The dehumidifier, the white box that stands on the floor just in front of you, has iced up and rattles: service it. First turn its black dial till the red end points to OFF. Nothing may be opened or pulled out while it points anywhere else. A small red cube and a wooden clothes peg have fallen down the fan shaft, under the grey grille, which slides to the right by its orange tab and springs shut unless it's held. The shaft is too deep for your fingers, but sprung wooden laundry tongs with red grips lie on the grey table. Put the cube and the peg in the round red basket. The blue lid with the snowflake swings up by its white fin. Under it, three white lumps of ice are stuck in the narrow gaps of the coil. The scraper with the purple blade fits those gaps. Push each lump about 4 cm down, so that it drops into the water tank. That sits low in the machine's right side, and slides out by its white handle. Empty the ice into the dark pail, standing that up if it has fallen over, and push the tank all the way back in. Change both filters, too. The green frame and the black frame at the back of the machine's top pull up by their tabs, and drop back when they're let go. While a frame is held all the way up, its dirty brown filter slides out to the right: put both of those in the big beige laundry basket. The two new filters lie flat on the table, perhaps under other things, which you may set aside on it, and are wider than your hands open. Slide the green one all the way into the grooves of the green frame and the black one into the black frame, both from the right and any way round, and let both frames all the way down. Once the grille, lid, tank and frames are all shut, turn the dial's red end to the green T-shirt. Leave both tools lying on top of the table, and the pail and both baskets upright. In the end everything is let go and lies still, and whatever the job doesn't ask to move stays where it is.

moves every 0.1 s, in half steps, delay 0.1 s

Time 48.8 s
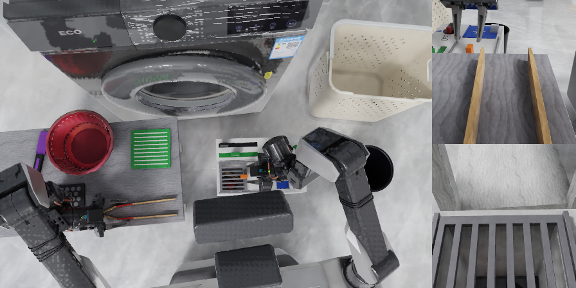C580 R525771272442582499498499600034 L436748242584554509510501400047

R491524493498500500471 L502500500498500500493
R497510496500500500471
R498502498500500500484
hold
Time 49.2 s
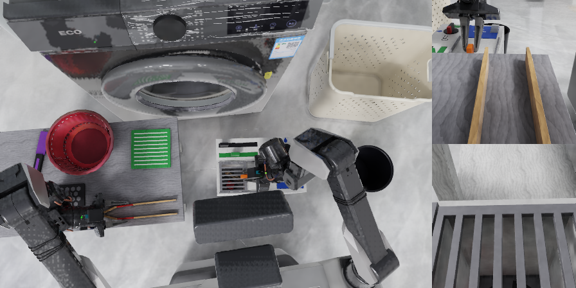C580 R524775270442582498497501600011 L436748242584554509510500401040

R498500502502500500495
R498500502502500500495
hold
hold
hold
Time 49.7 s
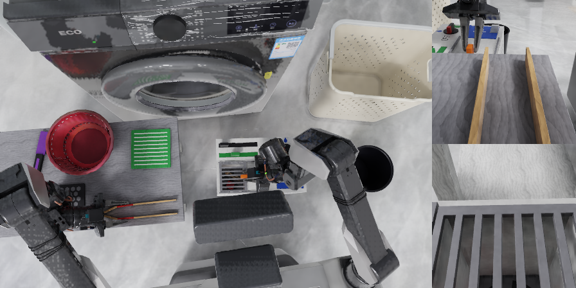C580 R524775270442582498497500600011 L436748242584554508510500401040

hold
R522500503
R544500504
R570500503
R584502503
R587502501
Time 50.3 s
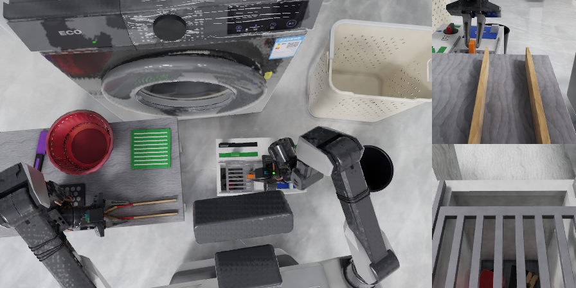C580 R531775271441581498496499600011 L436748242584554508510500401040

R584502503
R568502501
R554502501
R533502498
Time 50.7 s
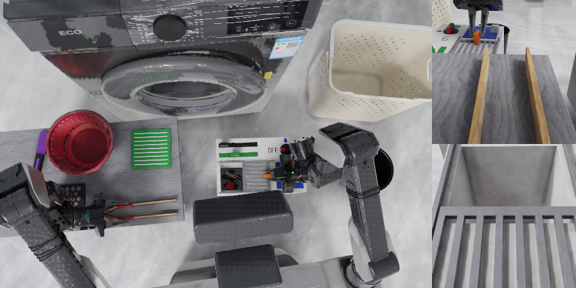C580 R544775271441581498496499600011 L436748242584554508510500401040

R518502498
R510502497
R510502497
R510502497
R510502499
R508502499
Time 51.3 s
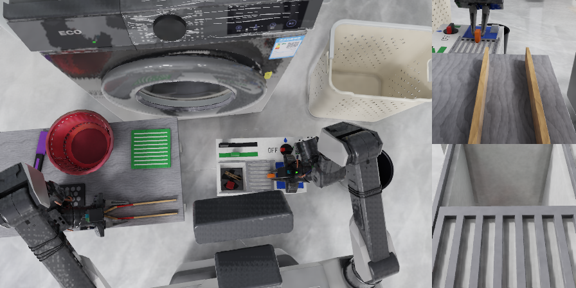C580 R546775271441581498496500600011 L436748242584554508510500401040

R506500499
R504500499
hold
hold
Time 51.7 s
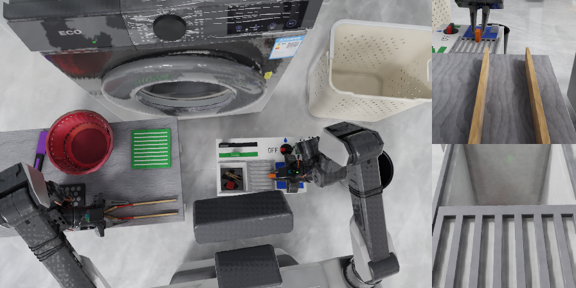C580 R547775271442581498497500600011 L436748242584554508510500401040

hold
L500476500
L500454500
L518442514509512507500
L537446529518522514500
L567458547529540522500
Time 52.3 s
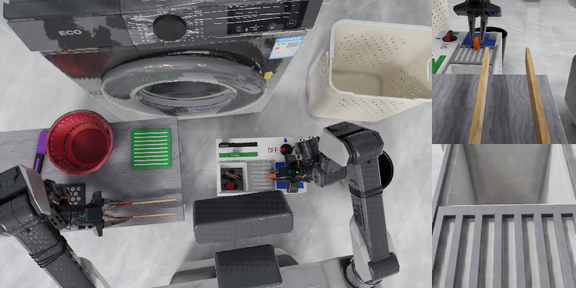C580 R547775271442581498497500600011 L438741244583556506506502400040

L584472555535550527500
L597476559539556527500
L599476559539558525500
L607478562539562527500
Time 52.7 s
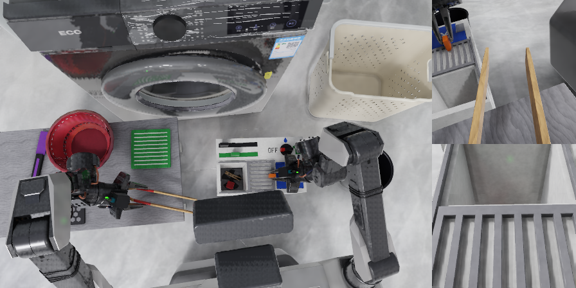C580 R547775271442581498497500600011 L454736254570571494471520406040

L611482563539562529500
L623486560541566529500
L628494557540568531500
L634502553540572531500
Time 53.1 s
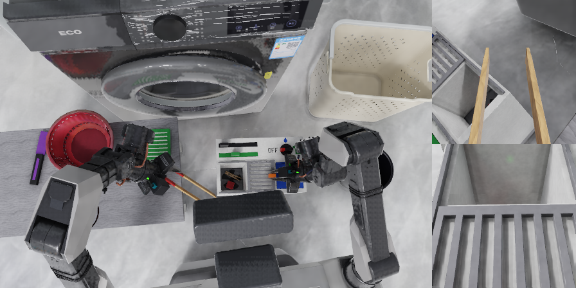C580 R547775271442581498497500600011 L474733268546589492429531436040

L635508549540572533500
L634514541538570535500
L633518535538568533500
L619522527533560528500
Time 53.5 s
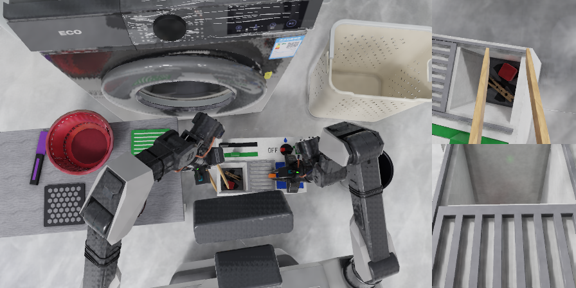C580 R547775271442581498497500600011 L498734279519598505403519487040

L604522521529552526500
L573518515520536519500
L553516509513524512500
L524510505507512507500
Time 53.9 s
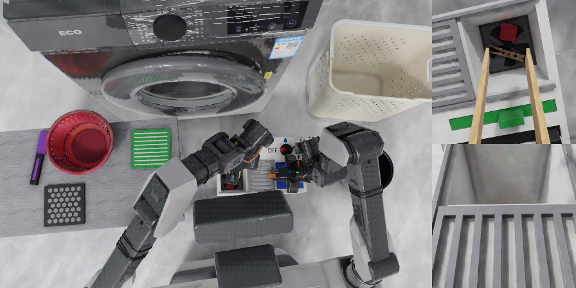C580 R547775271442581498497500600011 L516737283506598519402502521040

L508504503
hold
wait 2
L497502492504502501500
L496502485508502499500
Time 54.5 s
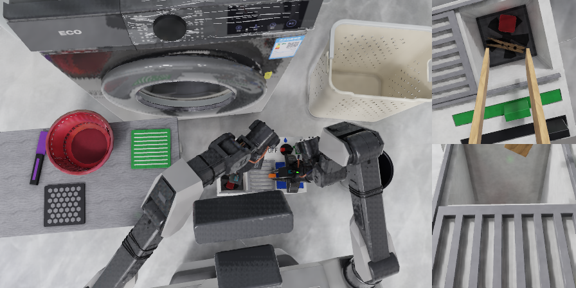C580 R547775271442581498497500600011 L518738284505597522403500524040

L491502473512502498500
L490502468517502496500
L487502460519504496500
L485504456523504497500
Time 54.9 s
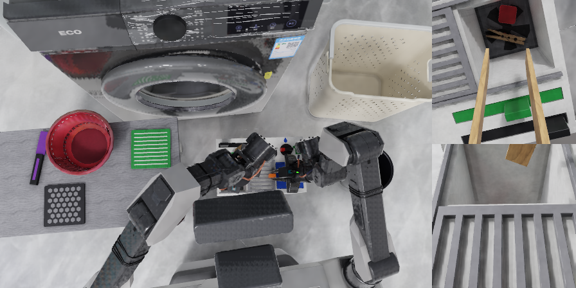C580 R547775271442581498497500600011 L517739280508594532403500524040

L484508450525502495500
L485512448525504493500
L485534456517504496500
L486556464508502499500
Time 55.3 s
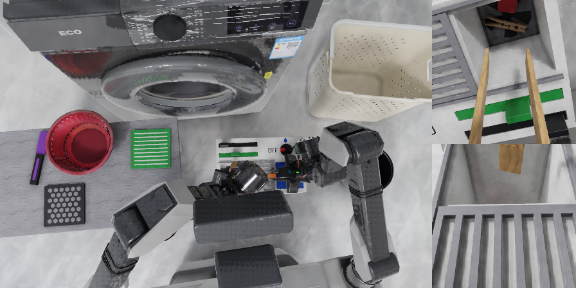C580 R547775271442582498497500600011 L516741272513587548403500525040

L489574474
L489582476
L488578480
L490572485
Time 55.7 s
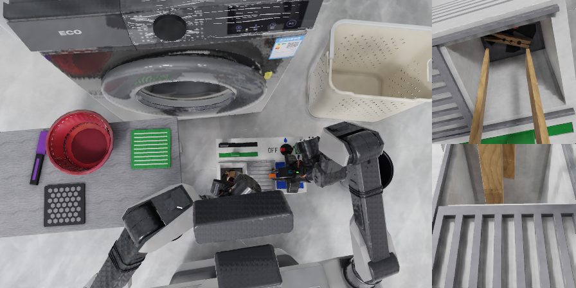C580 R547775271442582498497500600011 L515753268514585552403500526040

L492560485
L492550487
L493542491
L494538497
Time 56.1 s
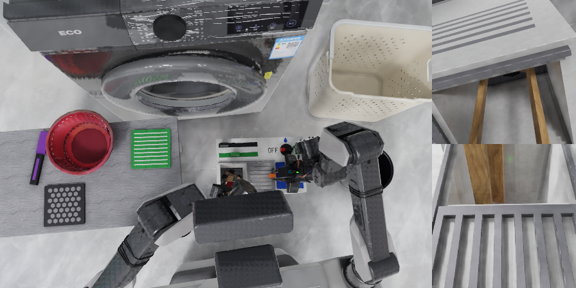C580 R547775271442582498497500600011 L514764265513585551403499526040

L494538499
L494540499
L494540499
L496538499
